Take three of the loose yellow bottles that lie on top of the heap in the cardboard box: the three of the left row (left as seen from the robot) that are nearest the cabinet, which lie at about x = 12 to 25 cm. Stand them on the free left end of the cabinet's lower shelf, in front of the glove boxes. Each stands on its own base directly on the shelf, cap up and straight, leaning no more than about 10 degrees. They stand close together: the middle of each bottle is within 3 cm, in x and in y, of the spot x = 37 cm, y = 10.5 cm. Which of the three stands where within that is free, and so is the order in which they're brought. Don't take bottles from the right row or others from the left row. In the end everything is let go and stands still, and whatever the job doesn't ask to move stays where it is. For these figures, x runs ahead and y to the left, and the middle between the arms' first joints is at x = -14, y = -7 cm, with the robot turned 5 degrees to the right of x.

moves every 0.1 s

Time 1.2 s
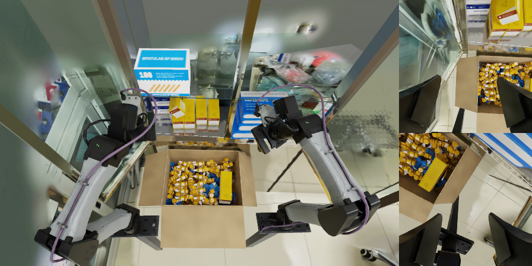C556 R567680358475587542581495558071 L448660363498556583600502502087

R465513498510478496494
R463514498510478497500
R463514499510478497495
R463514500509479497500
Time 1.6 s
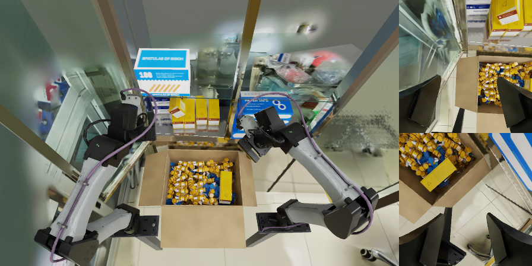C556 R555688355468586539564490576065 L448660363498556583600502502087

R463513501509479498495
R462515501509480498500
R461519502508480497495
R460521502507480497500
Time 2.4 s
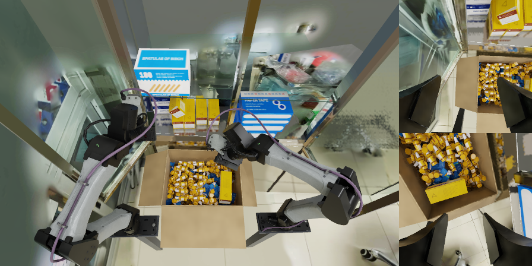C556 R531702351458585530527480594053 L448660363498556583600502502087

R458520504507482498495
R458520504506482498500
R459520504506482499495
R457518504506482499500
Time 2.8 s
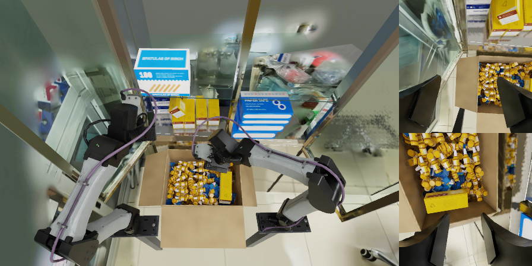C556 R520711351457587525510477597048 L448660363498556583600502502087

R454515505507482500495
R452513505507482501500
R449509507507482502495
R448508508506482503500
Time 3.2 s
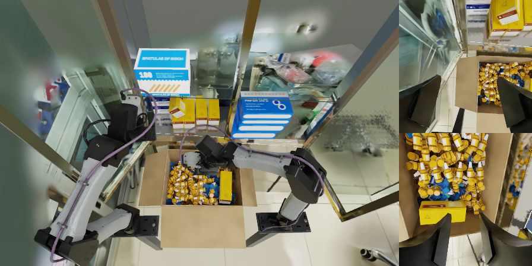C556 R509720351457588521493474596042 L448660363498556583600502502087

R447509507506482503495
R447510504505481503500
R448512502504481502495
R448512501504481502500
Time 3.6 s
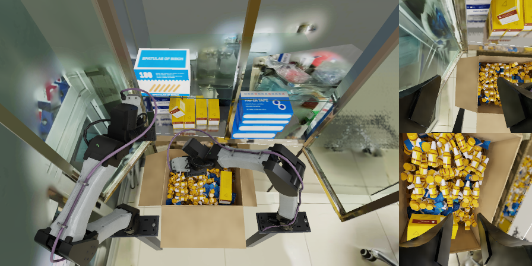C556 R496726352455588517477471593037 L448660363498556583600502502087

R450515502503482501500
R452517501503482501500
R457523501501484500500
R461527501500486499500
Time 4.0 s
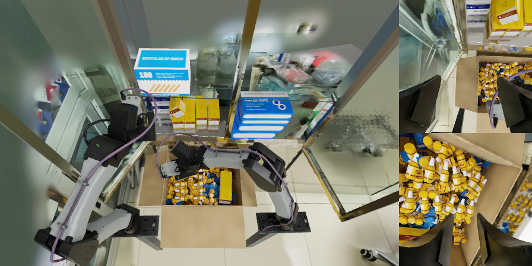C556 R484734353455589512464469588036 L448660363498556583600502502087

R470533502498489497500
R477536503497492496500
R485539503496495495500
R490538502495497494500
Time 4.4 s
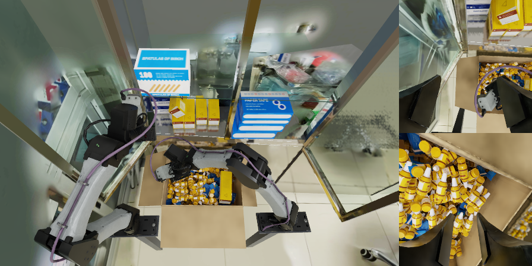C556 R478747355459591509458473587036 L448660363498556583600502502087

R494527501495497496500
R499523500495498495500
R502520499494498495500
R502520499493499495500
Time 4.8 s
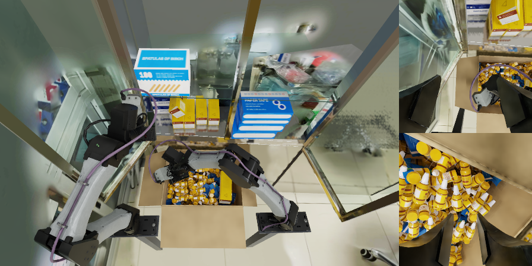C556 R476754356462592507456476587036 L448660363498556583600502502087

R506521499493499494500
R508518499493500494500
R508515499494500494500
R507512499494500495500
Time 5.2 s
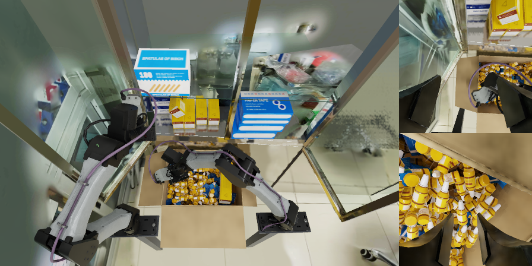C556 R477759356465594504456480587036 L448660363498556583600502502087

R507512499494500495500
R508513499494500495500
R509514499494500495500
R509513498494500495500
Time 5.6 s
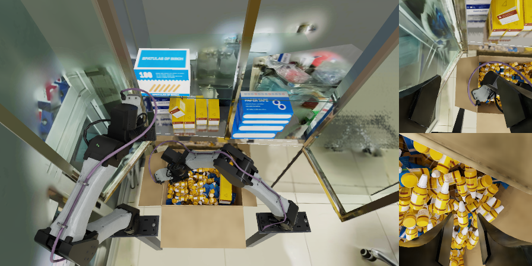C556 R477761357467594503456482588036 L448660363498556583600502502087

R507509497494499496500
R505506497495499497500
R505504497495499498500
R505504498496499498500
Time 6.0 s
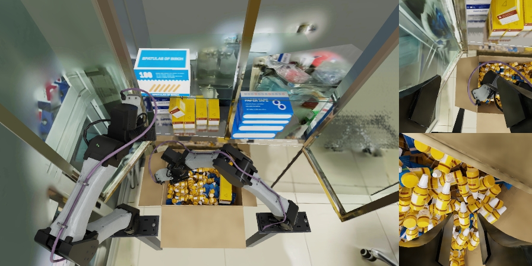C556 R477762356468595502456483588036 L448660363498556583600502502087

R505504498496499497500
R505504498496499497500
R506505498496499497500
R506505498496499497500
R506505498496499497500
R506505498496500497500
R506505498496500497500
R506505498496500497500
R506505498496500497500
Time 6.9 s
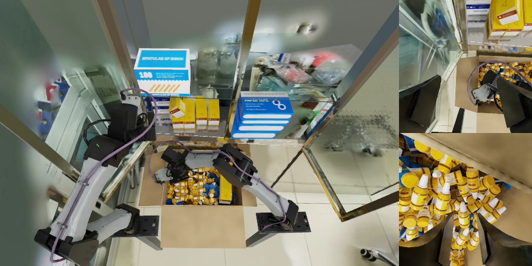C556 R477762356468595502456483588036 L448660363498556583600502502087

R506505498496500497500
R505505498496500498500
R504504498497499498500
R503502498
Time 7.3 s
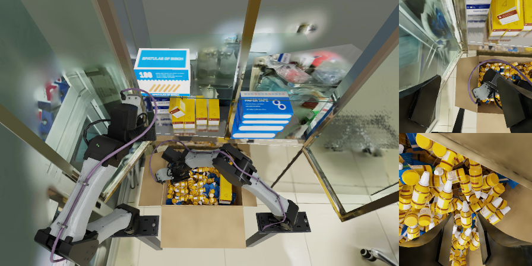C556 R479763356470595499456487589036 L448660363498556583600502502087

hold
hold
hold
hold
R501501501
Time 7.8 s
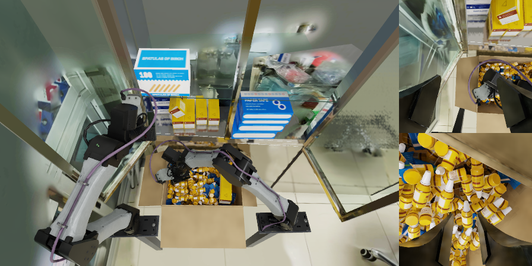C556 R479763356470595498455487588036 L448660363498556583600502502087

R503503502
R504504503499499499500
R506505504499499498495
R507507504499499498495
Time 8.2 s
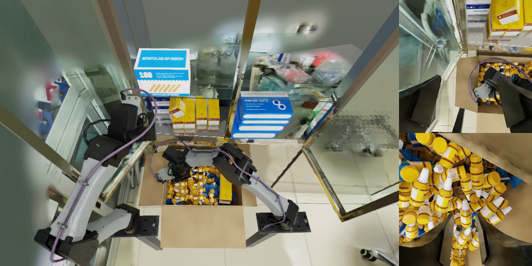C556 R480764357471596498454488588033 L448660363498556583600502502087

R507506503
R507505503499499498500
R508506503
R507506502499499497500
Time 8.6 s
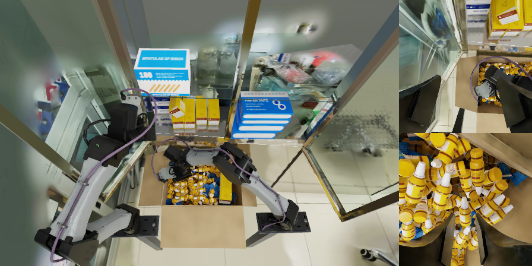C556 R482765359472596497454489588031 L448660363498556583600502502087

R507507502499499497500
R508507502499499497500
R508506502
R508505503
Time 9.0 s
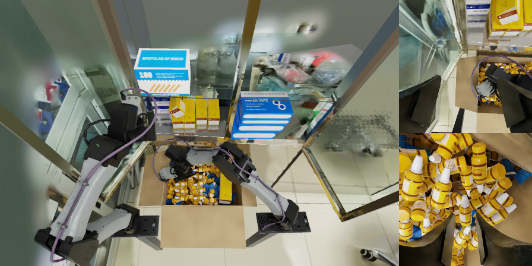C556 R483767360474596496453491588031 L448660363498556583600502502087

R508506503499499497500
R508507502499499497500
R508508501499499497500
R508508501499499497500
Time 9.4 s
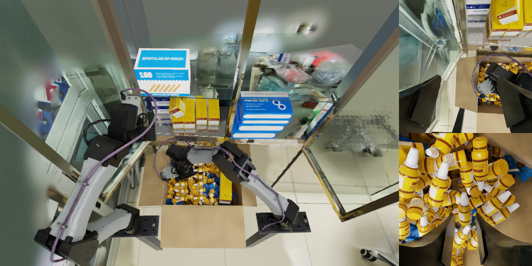C556 R485768361475597496452492587031 L448660363498556583600502502087

R506507502
R505509501
R504509501499500498500
R503509500
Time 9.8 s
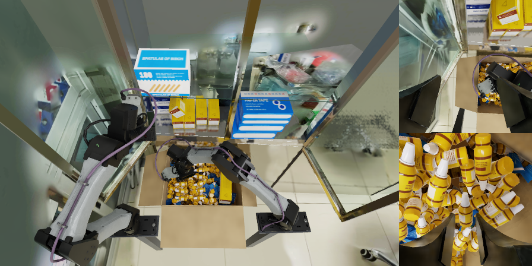C556 R486770361477597495452493587031 L448660363498556583600502502087

R502509500
R502509500499500498500
R502508501
R503508500
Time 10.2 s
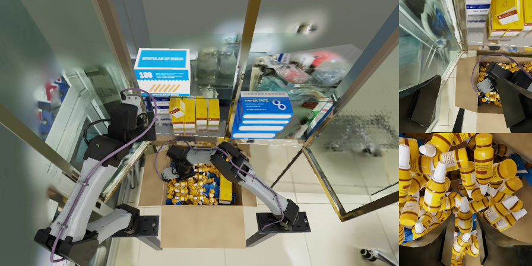C556 R486773362478597494452494587031 L448660363498556583600502502087

R506509498498500498500
R505508497
R506510496498500498500
R507512496498500497500
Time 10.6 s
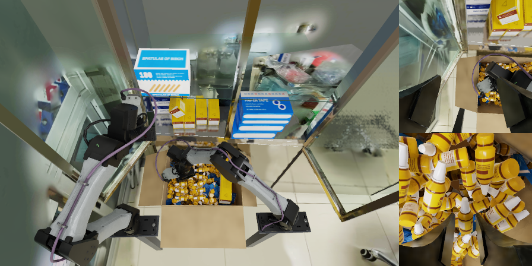C556 R486773362478597494451494587031 L448660363498556583600502502087

R508513495498500497500
R509515495498500497500
R500500500500500500500
hold
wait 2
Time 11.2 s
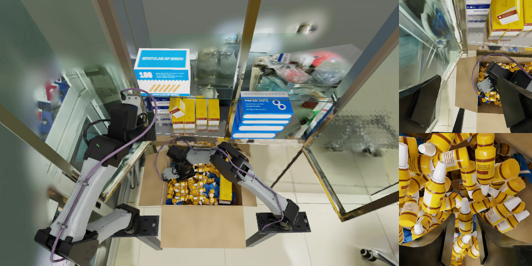C556 R486774362478597494451495587031 L448660363498556583600502502087

R500501500500500500477
R500501500500500500477
R500501502501500500487
R498501503502500501488
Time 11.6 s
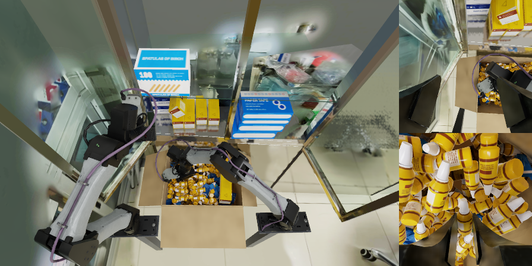C556 R486774361479597492451496587022 L448660363498556583600502502087

R499501503502500501488
R499501503502500501488
R493483503504499505490
R487465503507499508490
R489452503509501512490
R490438504510503515490
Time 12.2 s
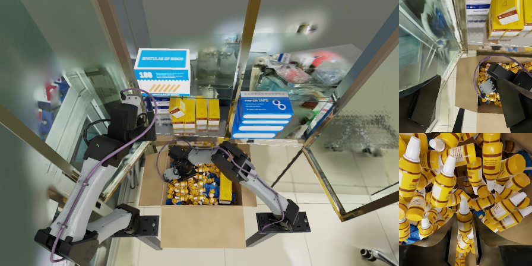C556 R488770360477597493451494587021 L448660363498556583600502502087

R486434508511508520490
R481437510512513524490
R482447510510516525490
R485455510509518525490
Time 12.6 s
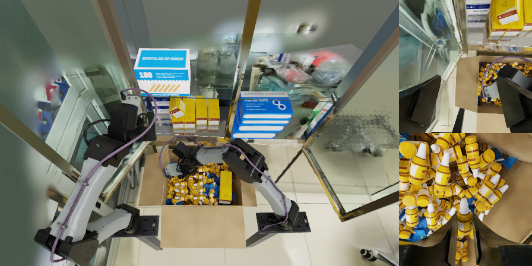C556 R488757360462592503461481590021 L448660363498556583600502502087

R484456511508520526490
R484454513509521527490
R482450516510521528490
R482447519511522528490
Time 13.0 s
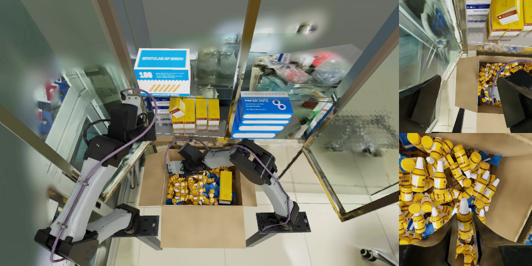C556 R488751359449585512480474594022 L448660363498556583600502502087

R481446520511522528490
R482446521511522528490
R482446521511522528490
R482446520512522528490
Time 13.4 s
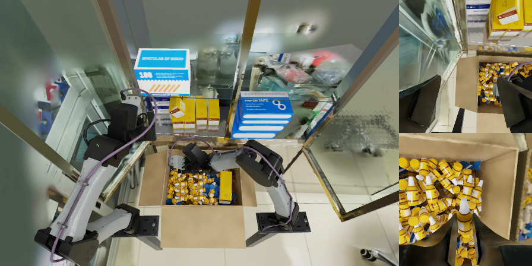C556 R486745362438574526502468595022 L448660363498556583600502502087

R481445521512522529490
R481444521512522529490
R479442521513522530490
R478441519513522530490
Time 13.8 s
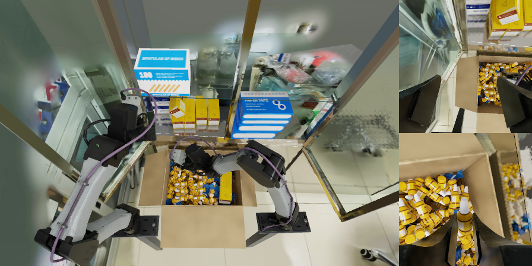C556 R484739367433562542525465590022 L448660363498556583600502502087

R478438519514521531490
R479437518514521531490
R480438519513521532490
R482440518513522531490
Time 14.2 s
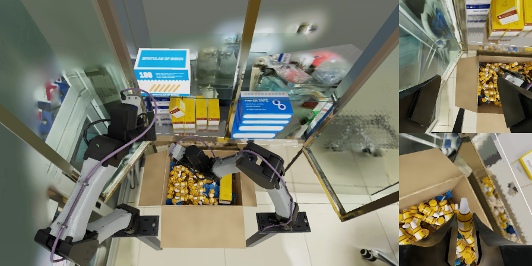C556 R479730372431544558546464581022 L448660363498556583600502502087

R483444518512522531490
R483447518512522531490
R482450519512521531490
R481447520512521532490
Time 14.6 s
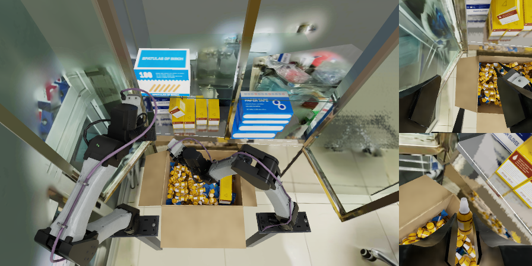C556 R475723376436527572565468569022 L448660363498556583600502502087

R482443519513521533490
R483442518513521534490
R484443517512521533490
R486446516511521533490
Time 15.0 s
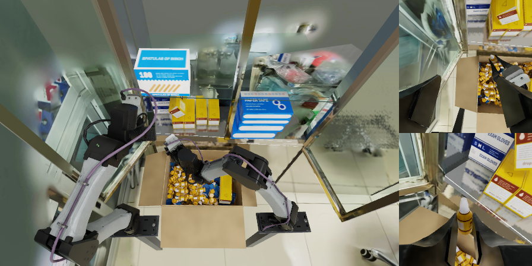C556 R469715382446507584581477554022 L448660363498556583600502502087

R487450522511520532490
R487455526510519531490
R488467531508515525490
R491478534505511520490
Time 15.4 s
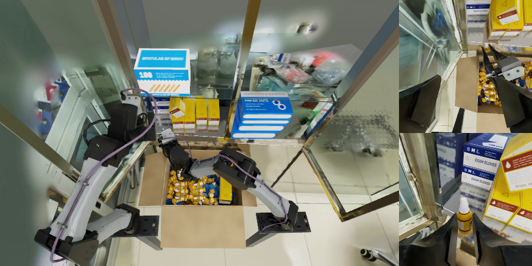C556 R461708391458491590590489541022 L448660363498556583600502502087

R493486536503507515490
R497491539502505512490
R500494530501504509490
R497497523501502507490
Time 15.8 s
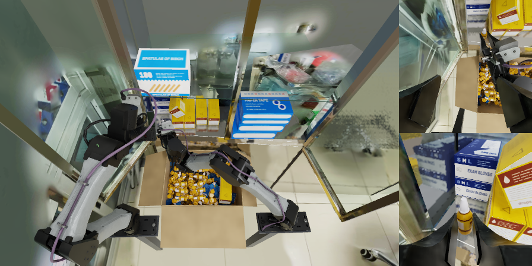C556 R460708403464487593593495535022 L448660363498556583600502502087

R493498516501500506490
R490496514501499506490
R493496513501499506490
R495494511501500506490
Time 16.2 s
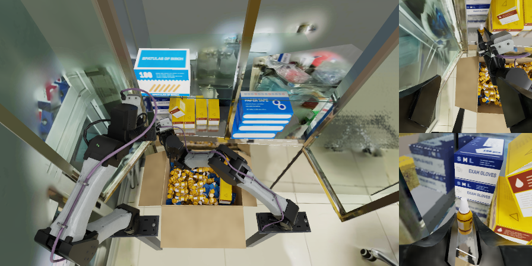C556 R457710407464488593593495535022 L448660363498556583600502502087

R496493510501500506490
R496493508501500506490
R496493508501499506490
R497493508501500506490
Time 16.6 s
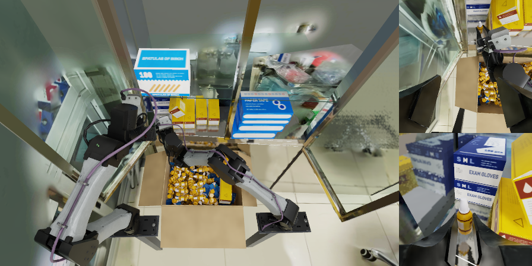C556 R456711410464488593593494535022 L448660363498556583600502502087

R497493508501500506490
R497492506501500506490
R498491503502500506490
R499491501502500506490
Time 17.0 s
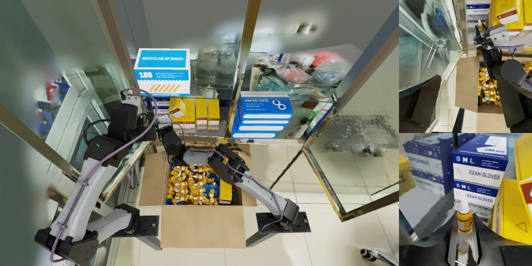C556 R456712412464489593593494535022 L448660363498556583600502502087

R499490500502500507490
R499489500502500507490
R499488500502500507490
R499488500502500507490
R499488500502500507490
R499488500502500507490
R499488500502500507490
R500489500502500506490
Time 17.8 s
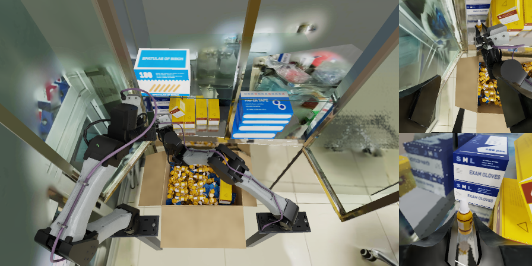C556 R455711412464488593593495535022 L448660363498556583600502502087

R500490500502500506490
R500491500502500505490
R500492500502500504490
R501492500502500504490
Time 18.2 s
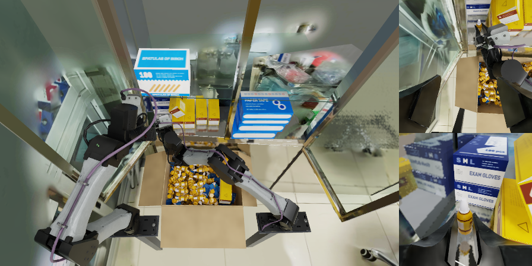C556 R455711412465488593593497535022 L448660363498556583600502502087

R501492500502500504490
R501492500502500504490
R501492500502500503490
R501493500502500503490
R501494500502500502490
R501495500
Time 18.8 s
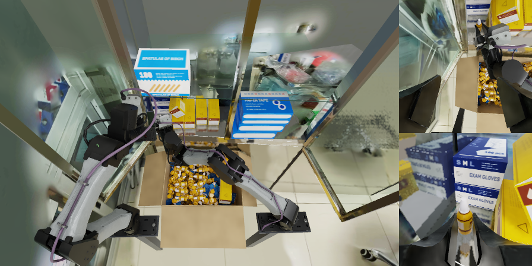C556 R455710412465487593594498535022 L448660363498556583600502502087

R501495500
R501496500
R501496500
R501497500
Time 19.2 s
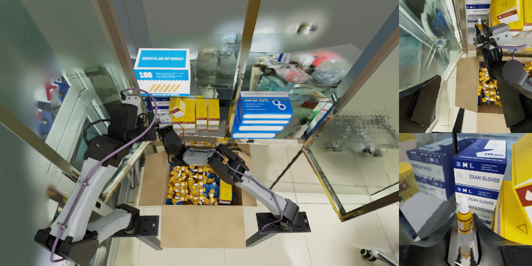C556 R455710412465486592594499535022 L448660363498556583600502502087

R501498500
hold
hold
hold
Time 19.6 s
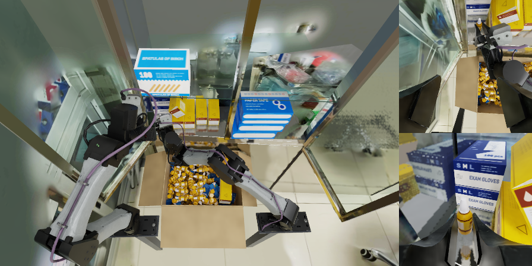C556 R455709412465485592593499535022 L448660363498556583600502502087

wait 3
R500503503
R499505504
R498506505
R497507506
